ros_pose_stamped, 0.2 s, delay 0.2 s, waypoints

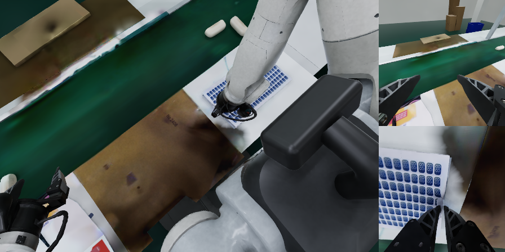R 262 -146 28, 18 1 -98, -9 100 0, 9. L 357 401 245, 76 -32 -57, -39 -92 0, 82. Camera 92 163 752, 25 -22 -94, -66 -75 1
right_pose: {position: {x: 0.2620, y: -0.1465, z: 0.0284}, orientation: {x: -0.045, y: 0.995, z: 0.003, w: 0.091}}
right_gripper: {position: 0.0092}
left_pose: {position: {x: 0.3572, y: 0.4007, z: 0.2446}, orientation: {x: 0.867, y: -0.176, z: 0.456, w: 0.092}}
left_gripper: {position: 0.0824}

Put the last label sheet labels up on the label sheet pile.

right_pose: {position: {x: 0.2611, y: -0.1472, z: 0.0285}, orientation: {x: -0.039, y: 0.995, z: 0.002, w: 0.090}}
right_gripper: {position: 0.0371}
